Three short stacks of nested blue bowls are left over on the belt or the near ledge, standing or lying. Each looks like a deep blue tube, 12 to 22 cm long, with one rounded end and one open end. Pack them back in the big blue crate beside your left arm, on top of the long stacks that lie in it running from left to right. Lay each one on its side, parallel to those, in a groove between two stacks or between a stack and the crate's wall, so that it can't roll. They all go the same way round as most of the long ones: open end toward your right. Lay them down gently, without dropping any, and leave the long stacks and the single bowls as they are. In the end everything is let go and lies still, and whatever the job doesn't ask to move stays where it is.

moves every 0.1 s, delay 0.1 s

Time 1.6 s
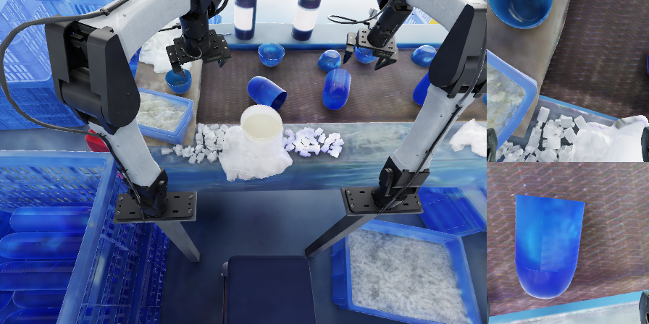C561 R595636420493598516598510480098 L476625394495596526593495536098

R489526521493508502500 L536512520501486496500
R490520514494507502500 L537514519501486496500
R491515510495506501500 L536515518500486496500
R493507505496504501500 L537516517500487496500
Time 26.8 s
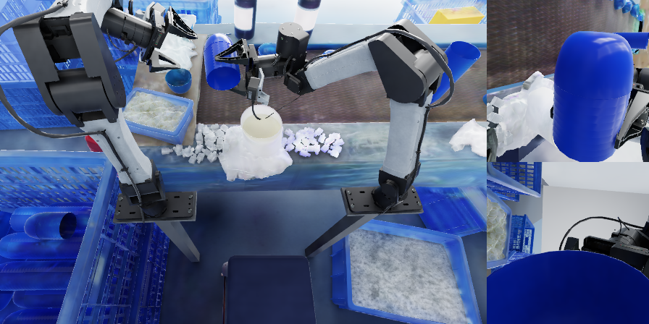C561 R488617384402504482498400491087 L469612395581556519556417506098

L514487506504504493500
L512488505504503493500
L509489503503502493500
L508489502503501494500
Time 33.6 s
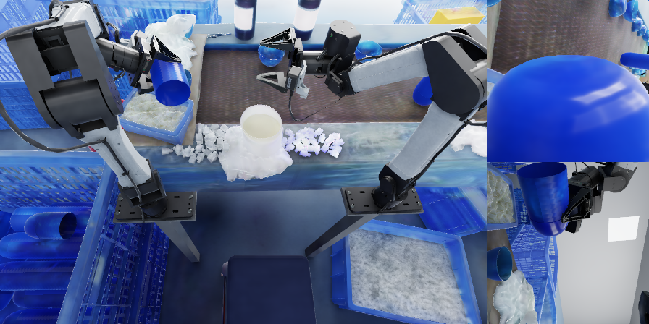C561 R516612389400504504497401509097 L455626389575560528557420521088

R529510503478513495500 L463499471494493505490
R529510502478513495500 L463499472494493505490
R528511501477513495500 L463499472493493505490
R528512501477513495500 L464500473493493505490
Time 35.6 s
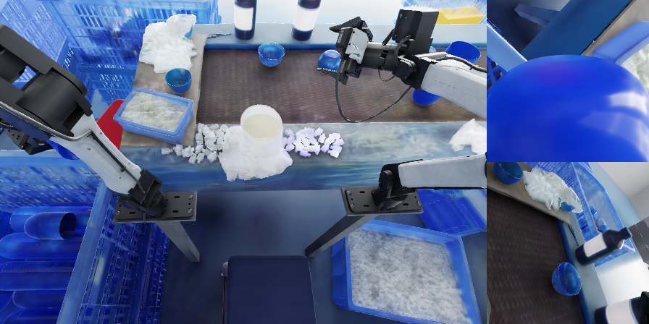C561 R557608398424533556521431569097 L392638349537587533549451572088

R527502499483515504500 L478512458491492503490
R526503498483515504500 L479512457491492503490
R525503498483515505500 L480513457491492503490
R525502497483515505500 L480513457490492503490
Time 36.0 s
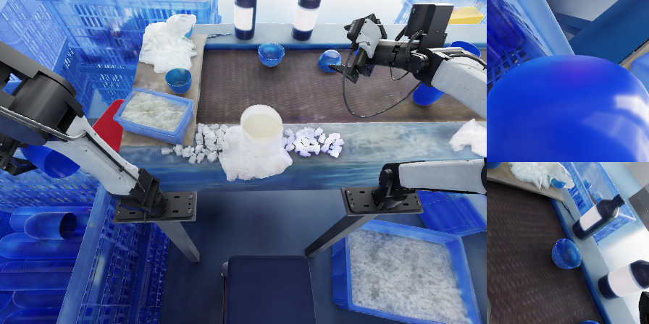C561 R565608400432538562532439573097 L385641338530590531544458579088

R526502498483515505500 L481513457490492503490
R526502497483515505500 L481514456490491503490
R526503497484515505500 L480514456491491503490
R525504496483515505500 L480514456491491503490
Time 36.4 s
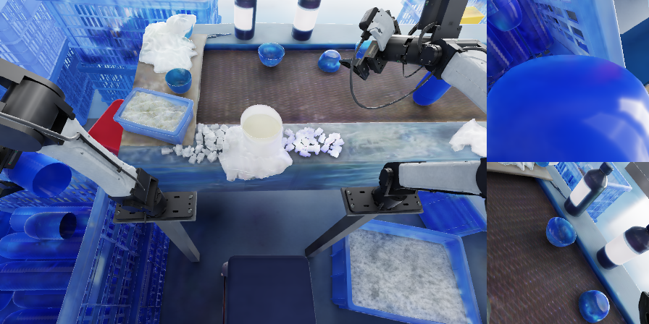C561 R574606402442545568547450573097 L377646325522594527536467587088

R525505497483515505500 L481516456490491503490
R524504497483515505500 L482517456490491503490
R524507498483515505500 L483518457490491503490
R524509497482515506500 L485523458490490504490
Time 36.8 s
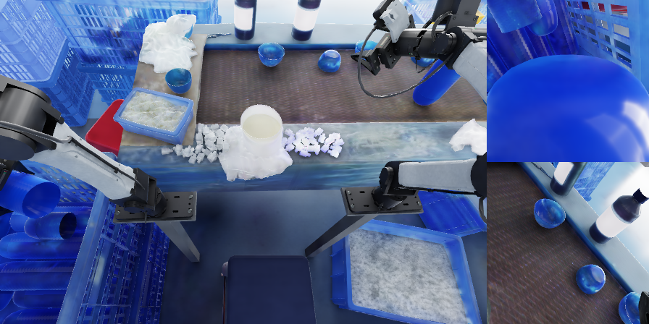C561 R582604403451550571558457570097 L371651314516596523529473592088

R525509497482515506500 L487527459490490504490
R525508497483516506500 L489531460489489504490
R525507497483516506500 L496538464490489502490
R524507496484516506500 L500542467490488502490
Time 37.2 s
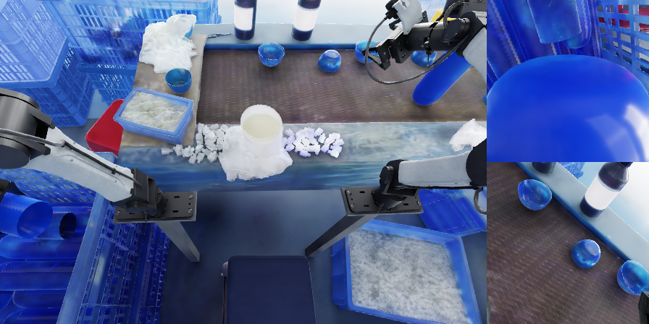C561 R591603405462558572571468563097 L365659301507598516521483596088

R524507497484516507500 L502544469490488503490
R524508496485517507500 L503544472490488503490
R524508497486517507500 L504545474490489504490
R524507496486517507500 L505546476491489504490
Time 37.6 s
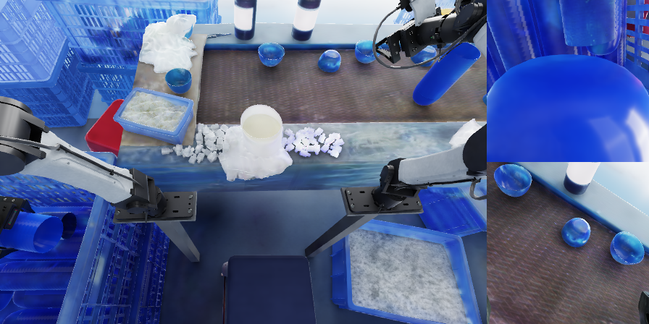C561 R600603406472564571582477553097 L366672294503599510513490599088

R524506497487518507500 L506547479491490504490
R524505497487518507500 L506547481492490504490
R524506497488518507500 L506547483492491504490
R524506497487518507500 L503546485493492503490
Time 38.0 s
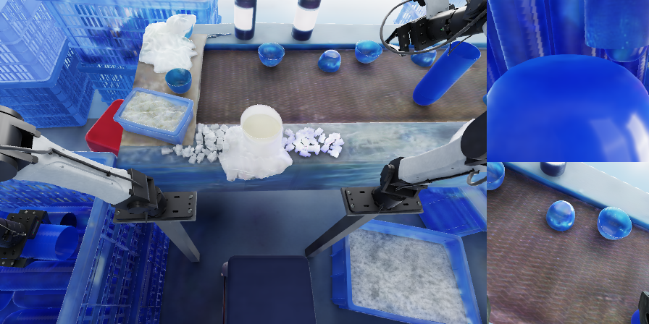C561 R608602407481569570590484540097 L369686291501600506506494600088

R524507497487518507500 L501546486493493503490
R524506497488518508500 L499546487494494503490
R524507496488519508500 L501547489495495502490
R524507495488519508500 L501547490496496501490
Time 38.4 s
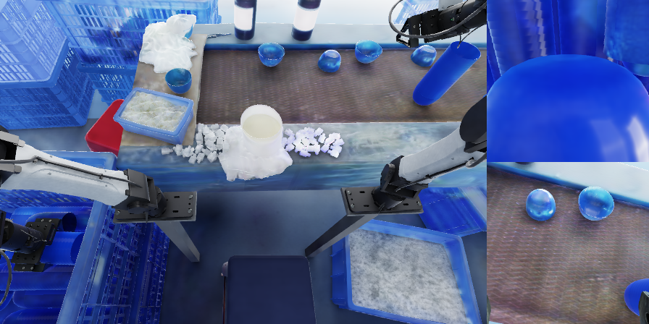C561 R617601409491574566596490524097 L370701290499600503503497600088

R523506496488518507500 L502547490496496501490
R528506496487521508500 L502544491496497501490
R532506497485524508500 L499541490496497501490
R536507497484526509500 L497526489496497502490
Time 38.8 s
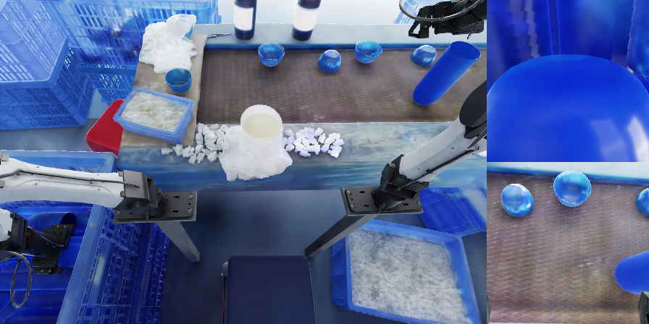C561 R626600411500579561600496507097 L372716290500600503502497600088

R538509496484527509500 L495512489496497502490
R539515494484526509500 L497502489496497502490
R540518492484526509500 L499500490496497501490
R529518491486520508500 L503501492496497499490
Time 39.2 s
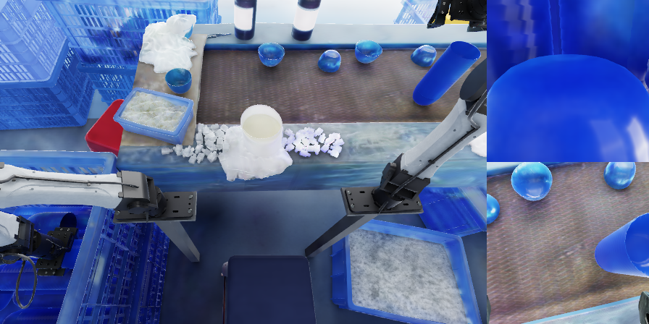C561 R641599414509585552598500482097 L370721289497600503502497600088

R529520492487519508500 L505501492497497498490
R527520492488517508500 L505501494497497498490
R529519494490517507500 L505501496498498499490
R523519494491514506500 L504501498
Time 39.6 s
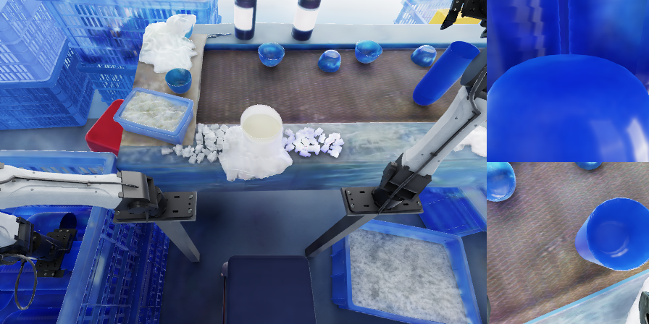C561 R652603415515589543593502464097 L370721288497600500500500600088

R516518493491511506500 L503501500
R512515494492509506500 L503501501
R510514494493508505500 L503501502
R509515493493507505500 L503501502
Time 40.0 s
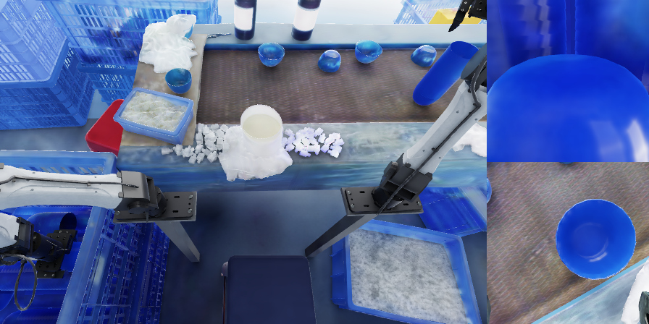C561 R660605416517591537589502455097 L370721287497600499500501600088

R506515492494506505500 L502500502
R506514494494506505500
R506514494495506505500
R506513495495505504500
